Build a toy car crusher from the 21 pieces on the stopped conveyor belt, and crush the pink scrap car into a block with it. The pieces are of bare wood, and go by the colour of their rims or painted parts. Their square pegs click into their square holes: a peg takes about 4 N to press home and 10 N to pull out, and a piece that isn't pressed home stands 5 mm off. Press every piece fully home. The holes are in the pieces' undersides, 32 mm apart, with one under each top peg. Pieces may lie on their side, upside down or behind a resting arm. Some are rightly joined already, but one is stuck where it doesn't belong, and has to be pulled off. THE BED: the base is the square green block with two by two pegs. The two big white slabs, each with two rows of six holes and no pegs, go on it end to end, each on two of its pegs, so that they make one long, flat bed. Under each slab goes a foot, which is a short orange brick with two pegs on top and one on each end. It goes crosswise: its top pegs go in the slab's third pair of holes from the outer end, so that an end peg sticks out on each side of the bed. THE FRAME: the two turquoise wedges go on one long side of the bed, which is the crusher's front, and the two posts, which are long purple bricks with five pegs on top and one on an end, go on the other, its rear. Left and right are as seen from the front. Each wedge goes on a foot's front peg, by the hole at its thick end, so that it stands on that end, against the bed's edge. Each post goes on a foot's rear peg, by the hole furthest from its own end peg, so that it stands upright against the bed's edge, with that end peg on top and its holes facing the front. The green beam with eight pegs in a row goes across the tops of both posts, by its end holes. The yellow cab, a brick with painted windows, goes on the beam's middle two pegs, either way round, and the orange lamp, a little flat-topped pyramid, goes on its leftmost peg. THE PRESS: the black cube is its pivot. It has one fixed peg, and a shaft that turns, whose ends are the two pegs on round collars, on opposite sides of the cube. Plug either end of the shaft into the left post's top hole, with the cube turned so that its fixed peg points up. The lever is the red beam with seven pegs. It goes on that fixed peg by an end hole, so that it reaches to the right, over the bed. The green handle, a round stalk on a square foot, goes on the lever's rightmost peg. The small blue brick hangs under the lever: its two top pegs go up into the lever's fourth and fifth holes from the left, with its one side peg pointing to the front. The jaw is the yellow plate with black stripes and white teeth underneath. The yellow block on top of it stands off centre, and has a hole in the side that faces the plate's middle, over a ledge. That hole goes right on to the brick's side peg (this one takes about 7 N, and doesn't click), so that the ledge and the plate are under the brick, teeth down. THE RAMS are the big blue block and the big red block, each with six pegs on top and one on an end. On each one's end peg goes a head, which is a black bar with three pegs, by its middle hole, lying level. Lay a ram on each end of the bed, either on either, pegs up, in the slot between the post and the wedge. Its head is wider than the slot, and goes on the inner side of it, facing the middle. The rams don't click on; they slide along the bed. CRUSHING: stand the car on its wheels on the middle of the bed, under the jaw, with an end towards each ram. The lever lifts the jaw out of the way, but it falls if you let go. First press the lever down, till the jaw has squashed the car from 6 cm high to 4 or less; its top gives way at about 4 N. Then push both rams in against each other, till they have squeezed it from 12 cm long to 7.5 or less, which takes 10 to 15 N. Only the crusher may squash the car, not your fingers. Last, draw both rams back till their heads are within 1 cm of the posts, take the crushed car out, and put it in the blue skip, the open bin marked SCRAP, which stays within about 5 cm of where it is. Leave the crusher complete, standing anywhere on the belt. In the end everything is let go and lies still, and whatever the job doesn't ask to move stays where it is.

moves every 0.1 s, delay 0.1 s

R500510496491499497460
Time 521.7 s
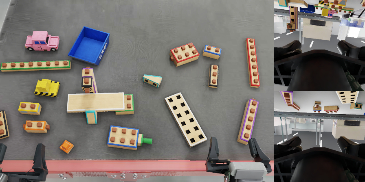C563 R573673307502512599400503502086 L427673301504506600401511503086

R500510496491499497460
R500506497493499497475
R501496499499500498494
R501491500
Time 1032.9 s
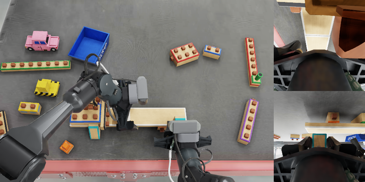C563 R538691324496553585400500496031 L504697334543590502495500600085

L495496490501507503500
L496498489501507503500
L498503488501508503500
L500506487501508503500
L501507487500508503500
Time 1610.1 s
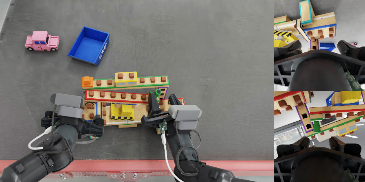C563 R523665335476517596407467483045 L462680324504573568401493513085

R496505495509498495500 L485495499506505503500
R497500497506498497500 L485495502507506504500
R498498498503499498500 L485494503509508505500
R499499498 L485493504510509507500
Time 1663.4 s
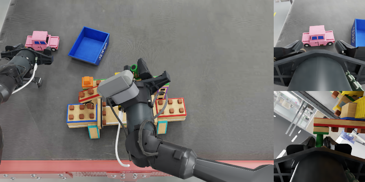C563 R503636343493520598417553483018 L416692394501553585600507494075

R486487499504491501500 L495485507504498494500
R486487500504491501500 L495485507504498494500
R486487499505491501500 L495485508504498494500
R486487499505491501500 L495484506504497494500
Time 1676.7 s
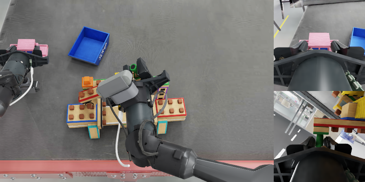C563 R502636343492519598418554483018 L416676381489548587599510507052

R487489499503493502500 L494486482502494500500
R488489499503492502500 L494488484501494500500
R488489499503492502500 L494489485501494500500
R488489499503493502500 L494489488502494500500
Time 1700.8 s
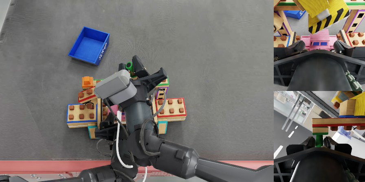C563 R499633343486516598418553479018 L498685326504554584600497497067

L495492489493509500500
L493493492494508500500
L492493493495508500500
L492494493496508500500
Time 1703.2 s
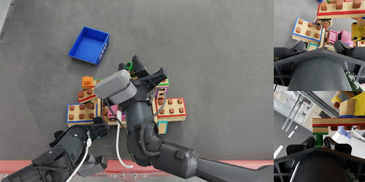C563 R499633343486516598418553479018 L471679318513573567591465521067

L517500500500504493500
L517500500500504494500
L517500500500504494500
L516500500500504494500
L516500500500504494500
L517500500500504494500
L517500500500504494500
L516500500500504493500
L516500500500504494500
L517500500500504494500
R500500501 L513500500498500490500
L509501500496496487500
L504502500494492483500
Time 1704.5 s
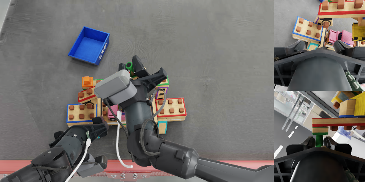C563 R499633343486516598418553479018 L471679317513574566590463523067

L502503500492489480500
L502503500492488478460
L502502500492487477460
L503501501493487477460
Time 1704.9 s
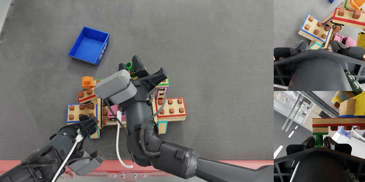C563 R499633343486516598418553479018 L465680317513577563579454540043

L504500502494486477467
L505500502494486476480
L506499503495485476500
L507498504495485475500
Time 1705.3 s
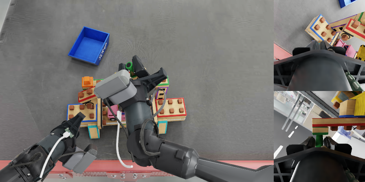C563 R499633343486516598418553479018 L460681315514579560562446557000

L508497505496485475500
L508496506497485475500
L508495506497484475500
L508495508498484475500
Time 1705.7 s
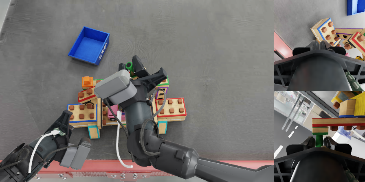C563 R499633343486516598418553479018 L456682314516580558539441571000

L509494509498483474500
L509494510498483474500
L509492511499483474500
R500500500 L508492512500482474500
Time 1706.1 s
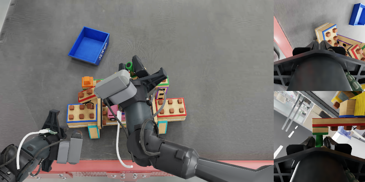C563 R499633343486516598418553479018 L453683313518581556514441580000

R501500499500500501500 L508491514500481474500
R503502499500500502500 L507491515500481474500
R505504500500500504500 L507490517501481474500
R506505500500500505500 L506490518501480475500
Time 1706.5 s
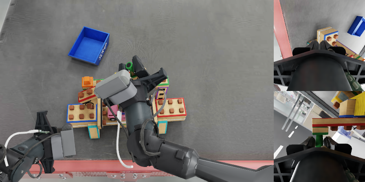C563 R500633343486516598418553479018 L450684313521580556488445583000

R507506500500500506500 L505490519502479475500
R508507500499500506500 L504490520502479475500
R509508501499500506500 L503490521502479475500
R509509501499500507500 L502490523502478476500
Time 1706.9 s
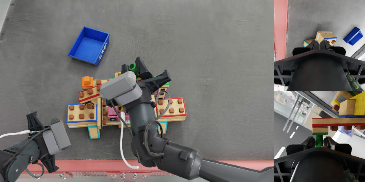C563 R502635343485516598415548479018 L448684313523579557462453580000

R509509500500500507500 L500490524502478476500
R509509500500500507500 L499490525502477476500
R509510500499500507500 L498492526502477476500
R509510501499500507500 L497493527502476477500
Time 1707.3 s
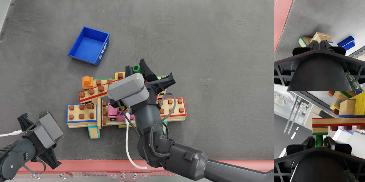C563 R504637343483515598412543479018 L446685314525577558440465572000

R510510501499501508500 L496494528501476478500
R510510501499501507500 L494496529500475478500
R510510501499501507500 L493496530500475478500
R510511501498501507500 L493498532500475478500
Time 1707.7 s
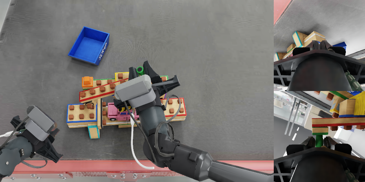C563 R506639343481514597410537478018 L444685317526575560422479559000

R510511501498502507500 L492499532500474478500
R510510500499502506500 L491500533499474479500
R509510500499502506500 L490501534498474479500
R508509500499502505500 L491501534499475481500
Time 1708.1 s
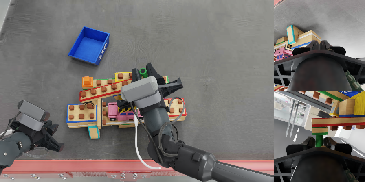C563 R508641343480513597408531477018 L442688320526576560410498543000

R507508501498503504500 L492499534500478484500
R507507500498503503500 L492497533501480486500
R506507500498503502500 L492495530503483489500
R506507500498503502500 L493495528503484490500
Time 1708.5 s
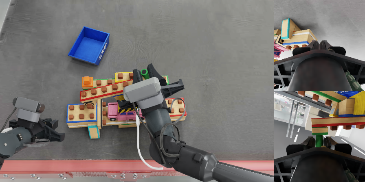C563 R509642343480513597407528477018 L441691324527576558405513527000

R506506500499503502500 L493496528503485491500
R506506501499503502500 L493497528503485491500
R506506501499503501500 L493498528503485491500
R506506501498503501500 L493496526504486492500
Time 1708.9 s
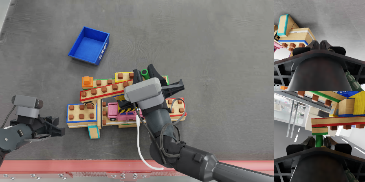C563 R509642343479512597407528477018 L440693326528577558404518521000

R506506501498503501500 L493494524505488494500
R506506500498503501500 L492492522505489495500
R506506500498503501500 L492492521505490496500
R506506501498503501500 L493493520505490496500
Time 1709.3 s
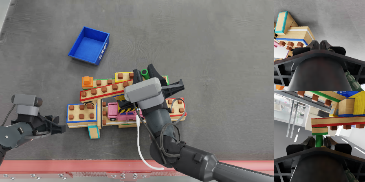C563 R509642343479513597407527477018 L440693327528577558404520519000

R506506501498503501500 L493493519505491496500
R506506500498503501500 L493494519505491497500
R506506500498503501500 L494494519505491497500
R506506501498503501500 L494494519505491496500
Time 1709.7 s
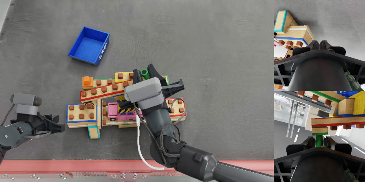C563 R509642343479513597407527476018 L440693327527577558404521518000

R506506501498503501500 L494494519505491497500
R506506500498503501500 L494493519505492497500
R506506500498503501500 L494493519505491496500
R506506500498503501500 L494493519506492497500
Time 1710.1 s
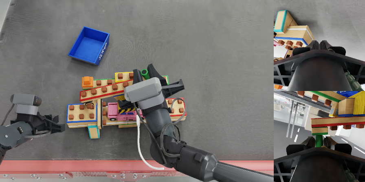C563 R509642343479513597407527476018 L440693328527577558404521518000

R506506501498503501500 L494494518505492497500
R506506501498503501500 L494494518505491496500
R506506500499503501500 L494494518505491496500
R506510500496505499500 L494493518506491496500
R506515499494506498500 L494491517506491497500
R508520500494506499500 L494492517506491497500
R509522501494505502500 L494492517506491497500
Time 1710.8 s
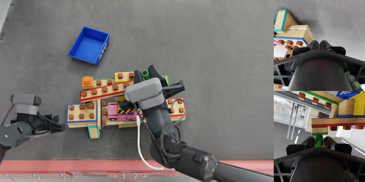C563 R510644343481515597406526477018 L440693328527577558404521517000

R510526501495504503500 L494491517506492497500
R511530501494504504500 L494491517506492497500
R511533501494504506500 L494492517506492497500
R512534501494503506500 L494491518506492497500
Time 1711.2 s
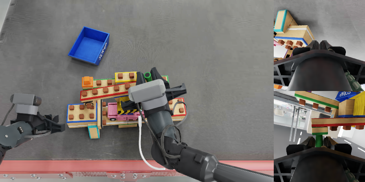C563 R512647343482516597404520479018 L440693328527577558404521517000

R512534501495503506500 L494491518506492497500
R512533500495503506500 L494491517506492497500
R512533500495503505500 L494492517506492497500
R513533501495503505500 L494492517506492497500
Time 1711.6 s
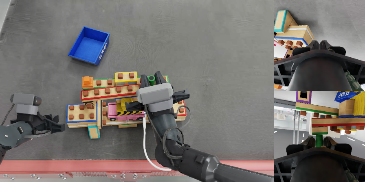C563 R515651343482515597403510480018 L440693328527577558404521517000

R513532501495503505500 L494491517506492497500
R513532501495503505500 L494491518506492497500
R513531501496504504500 L494492517506492497500
R513531501496504503500 L494491517506492497500
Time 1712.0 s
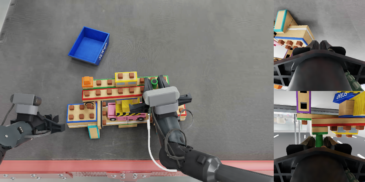C563 R517655343480515597402502479018 L440693328527577558404521517000

R512530501495505502500 L494491517506492497500
R512529501495505501500 L494492517506492496500
R511527501495505500500 L494492518506492497500
R510526501495505499500 L494492517506492497500
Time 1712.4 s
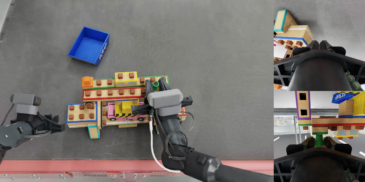C563 R518658343478514597402496479018 L440693328527577558404521517000

R511525501495505498500 L494492517506491496500
R511524501495505497500 L494492517506492497500
R510519502497505497500 L494492517506492497500
R510515502498505497500 L494492517506491497500
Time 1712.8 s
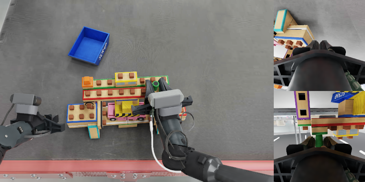C563 R517658343478514597402496479018 L440693328527577558404521517000

R510512502499505497500 L494492517506492497500
R510511502499505497500 L494492517506492497500
R509509503500505497500 L494492517506492497500
R509506503501505497500 L494492517506491496500
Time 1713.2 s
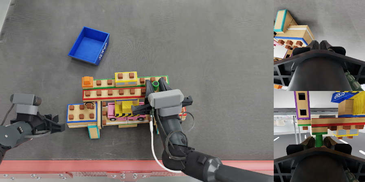C563 R517658344478513597402496478018 L440693328527577558404521518000

R509503503502505497500 L494492517506491496500
R508501503502505498500 L494492517506491497500
R509501503502505498500 L494492517506492497500
R509501503502505498500 L494492517506492497500
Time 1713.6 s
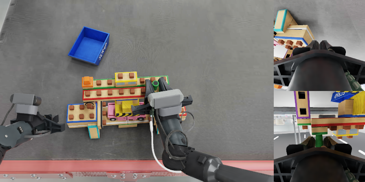C563 R517657344478513597403497478018 L440693328527577558404521517000

R509501503502505498500 L494492517506492497500
R509502503502505499500 L494492517506491497500
R509502503502505499500 L494492517506491497500
R509503503501505499500 L494492517506492497500
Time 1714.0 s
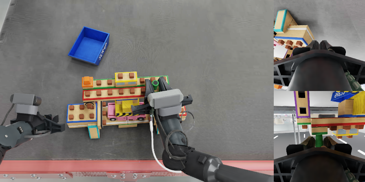C563 R517657344477512597403498477018 L440693328527577558404521517000

R510503502501506499500 L494492517506492497500
R510503502501506499500 L494492517506492497500
R510504503501506499500 L494492517506492496500
R511504503501506499500 L494491517506492496500
R511503503501506499500 L494492517506492497500
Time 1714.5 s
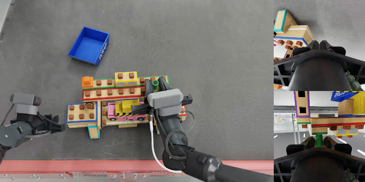C563 R517657344477512597403498477018 L440693328527577558404521518000

R510504503501506499500 L495492517506491497500
R510504503501506499500 L495492517506491496500
R511504503501506499500 L494492517506492497500
R511503503501506499500 L494492517506492497500
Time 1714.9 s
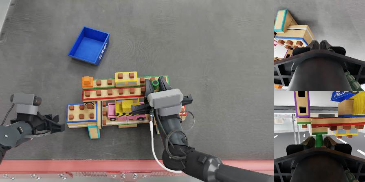C563 R517657344477512597403498477018 L440693328527576558404521518000

R510504503501506499500 L494492517506491497500
R510504503501506499526 L494492517506491497500
R510504503501506499526 L494492517506491497500
R509503500501505499514 L494492517506492497500
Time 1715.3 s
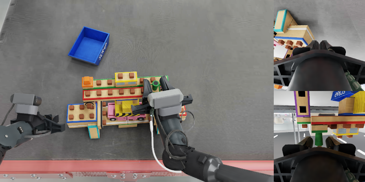C563 R517656344477511597403498477035 L440693328527577558404521517000

R508503496500505499500 L494492517506492497500
R506503491499503499500 L494492517506492497500
R505503487 L494492517506492496500
R508502485499501499500 L494492517506492496500
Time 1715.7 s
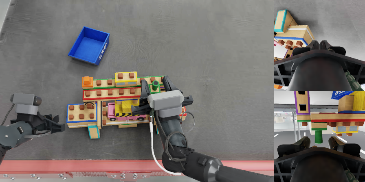C563 R517655342477510597403498478043 L440693328527577558404521517000

R510503485498501499500 L494492517506492497500
R512504486498500500500 L494492517506491497500
R512506487497499500500 L494492517506491497500
R512508489496499500460 L494492517506492497500
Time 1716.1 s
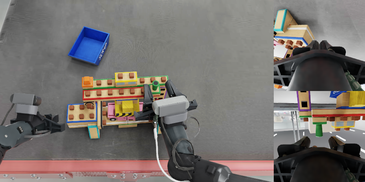C563 R519653338475509597403496476043 L440693328527576558404521518000

R511510490495498499460 L494492517506492497500
R512512491495498499472 L494492517506492497500
R514514492495498499492 L494492517506491497500
R516515493495498499500 L494492517506491497500
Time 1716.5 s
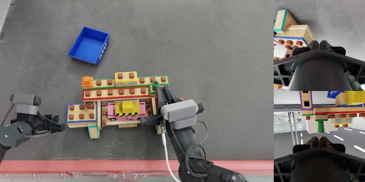C563 R522652334471510595404494471000 L440693328527576558404521518000

R516515494495497499500 L494492517506492497500
R516516494494497499500 L494492517506492497500
R516518494493497499500 L494492517506492497500
R518522494492498498500 L494492517506491496500
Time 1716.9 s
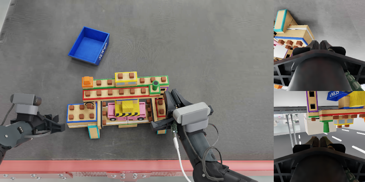C563 R527653332467512593406492467000 L440693328527577558404521518000

R521526495490498498500 L494492517506491496500
R526534499486499496500 L494492517506491497500
R529540502482501495500 L494492517506492497500
R522536502484502496500 L494492517506492497500
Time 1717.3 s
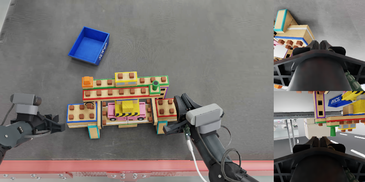C563 R536659331465522591406492465000 L440693328527577558404521517000

R523536505482504497500 L494492517506492497500
R528537509480506497500 L494492517506491497500
R525532510482507499500 L494492517506491497500
R522531511482507500500 L494492517506492497500
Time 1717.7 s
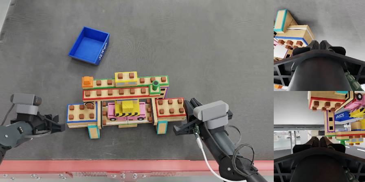C563 R545667332470539587405495469000 L440693328527577558404521517000

R523533512480507501500 L494492517506492497500
R522534512479507502500 L494492517506492497500
R519533511479506502500 L494492517506492496500
R514531509481505503500 L494492517506492496500
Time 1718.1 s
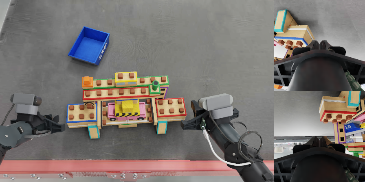C563 R551674335475553581404494474000 L440693328527577558404521517000

R511530508482505504500 L494492517506491497500
R508528508483504505500 L494492517506491497500
R506526508484504506500 L494492517506491497500
R504525507485504506500 L494492517506492497500
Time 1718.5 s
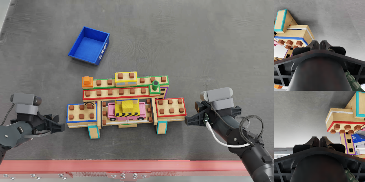C563 R555682337479567571403494477000 L440693328527576558404521518000

R502525506485503506500 L494492517506492497500
R500524506486503506500 L494492517506492497500
R499521505487503507500 L494492517506491497500
R497518504489504507500 L494492517506491497500
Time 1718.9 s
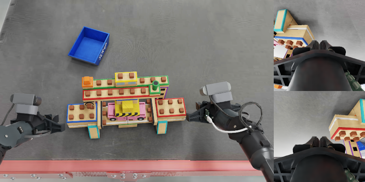C563 R557687339480576562403493476000 L440693328527577558404521517000

R496517503491504507500 L494492517506492497500
R495516503491504507500 L494492517506492497500
R495514502492503508500 L494492517506492497500
R495508501495504508500 L494492517506492496500
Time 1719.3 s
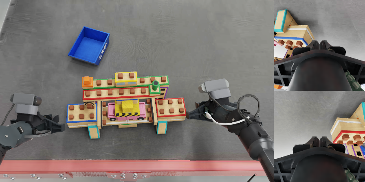C563 R558690340480580557403493477000 L440693328527577558404521517000

R494503500497504507500 L494492517506492496500
R493502500498504508500 L494492517506492497500
R492503500498504508500 L494492517506491497500
R492503499498504508500 L494493516505491497500
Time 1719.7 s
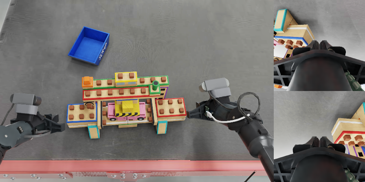C563 R558691340480581556403493477000 L440693328527576559404521518000

R493503499498504508500 L494492516506492497500
R492504499498504508500 L494492517506492497500
R492504499498504508500 L494492517506492497500
R493503499498504508500 L495492517506492496500
